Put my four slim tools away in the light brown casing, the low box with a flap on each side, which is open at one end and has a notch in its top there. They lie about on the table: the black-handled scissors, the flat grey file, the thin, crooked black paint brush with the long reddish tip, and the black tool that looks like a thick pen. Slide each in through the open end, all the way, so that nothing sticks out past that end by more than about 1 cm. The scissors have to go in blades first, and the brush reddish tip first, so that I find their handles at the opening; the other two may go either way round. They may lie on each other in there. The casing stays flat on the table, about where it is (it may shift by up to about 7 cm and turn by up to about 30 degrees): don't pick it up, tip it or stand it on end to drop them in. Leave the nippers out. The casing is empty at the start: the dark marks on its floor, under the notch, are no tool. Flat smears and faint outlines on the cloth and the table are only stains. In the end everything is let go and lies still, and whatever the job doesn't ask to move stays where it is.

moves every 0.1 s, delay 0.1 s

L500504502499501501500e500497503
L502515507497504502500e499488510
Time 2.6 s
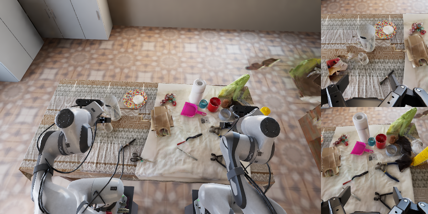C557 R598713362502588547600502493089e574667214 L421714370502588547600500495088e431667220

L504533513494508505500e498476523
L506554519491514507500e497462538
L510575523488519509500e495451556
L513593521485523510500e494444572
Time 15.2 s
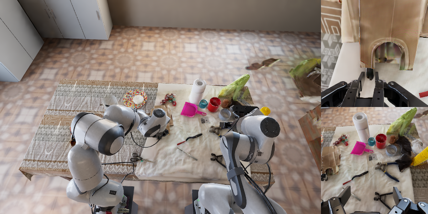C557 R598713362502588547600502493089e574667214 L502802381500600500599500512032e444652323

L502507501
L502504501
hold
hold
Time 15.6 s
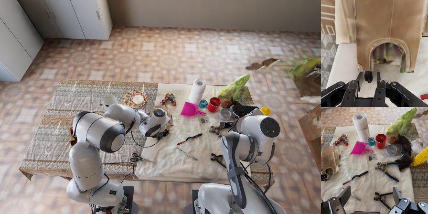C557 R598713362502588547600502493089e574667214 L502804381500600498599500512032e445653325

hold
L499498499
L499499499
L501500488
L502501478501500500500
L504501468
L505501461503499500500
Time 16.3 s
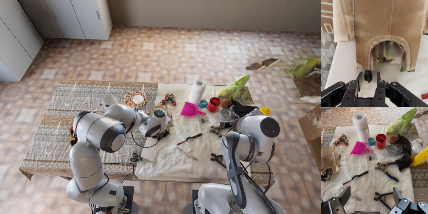C557 R598713362502588547600502493089e574667214 L503805378500600497599500510032e445653324

L504498470503498500500
L501495480503498500500
L499495489503498500500
L498495495503498500500
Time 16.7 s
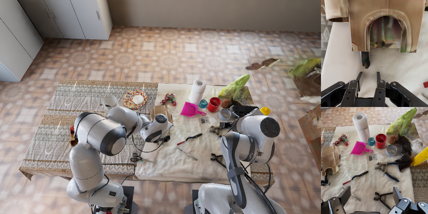C557 R598713362502588547600502493089e574667214 L504806371499600497600501510032e446652322

L499496497503498499468
L499496497503498499468
L499496497502498500471
L498497497501499500481
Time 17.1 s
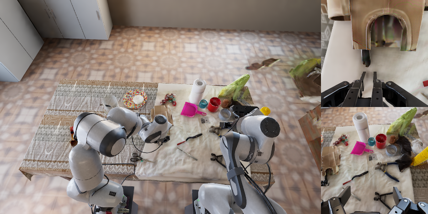C557 R598713362502588547600502493089e574667214 L504805371500600499599500511009e446652321

L499498499501499500491
hold
hold
hold
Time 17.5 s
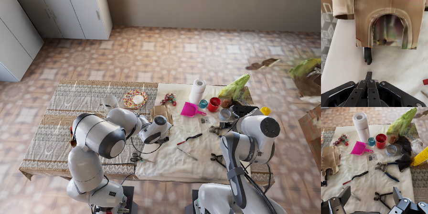C557 R598713362502588547600502493089e574667214 L503804370500600500599500512000e446651320

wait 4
L501502507
L500502513
L500502519
L500502521
L501504519
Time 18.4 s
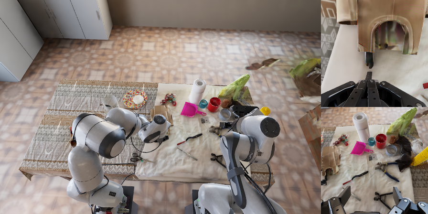C557 R598713362502588547600502493089e574667214 L502804374500600502599499514000e446651320

L501505514
L501506512498503501500
L500505511497503501500
L499505512497503501500
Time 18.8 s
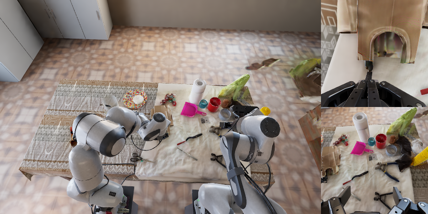C557 R598713362502588547600502493089e574667214 L503804377501600502599499514000e446652321

L499504513497502501500
L498504513497502501500
L498505510497502501500
L498505507497502501500
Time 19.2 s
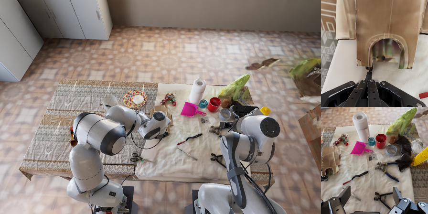C557 R598713362502588547600502493089e574667214 L503804380501600503599498514000e446652323

L498505504497502501500
L498504503497502502500
L498504503497502502500
L498504503497502502500
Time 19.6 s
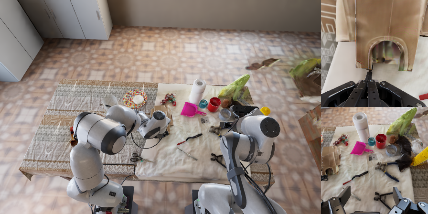C557 R598713362502588547600502493089e574667214 L503804380501600502599499513000e446653323

L499504503497502501500
L500503502
L500502500
L502500498
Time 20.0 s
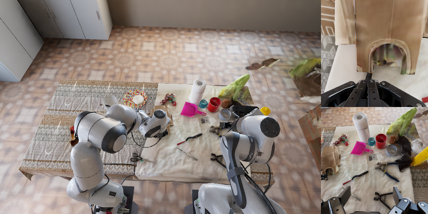C557 R598713362502588547600502493089e574667214 L502805382499600500599501512000e446654325

L502499497
L502498497
L501498498
hold
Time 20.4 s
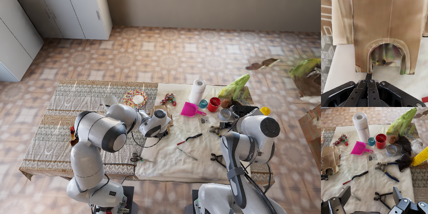C557 R598713362502588547600502493089e574667214 L503805381500600500599500511000e446654325

hold
hold
hold
hold
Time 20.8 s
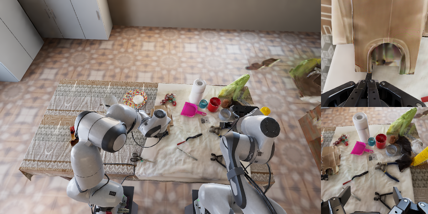C557 R598713362502588547600502493089e574667214 L503805381500600499599500512000e446654325

L498499503
L497499506501502500500
L498499506
L498499508
L498499509500502500500
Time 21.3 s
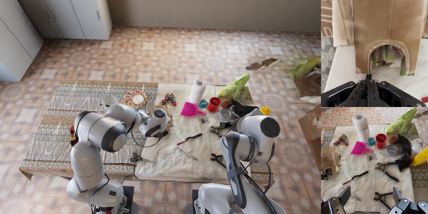C557 R598713362502588547600502493089e574667214 L502805382500600500599500511000e445654325

L498500508
L498501506
L500502504
L501502502
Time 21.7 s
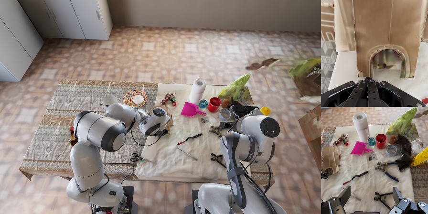C557 R598713362502588547600502493089e574667214 L501804384500600500600500509000e445654326

L501502502
L501502502
L501502502
L501502502
L501502502
L501502501
L501502501
hold
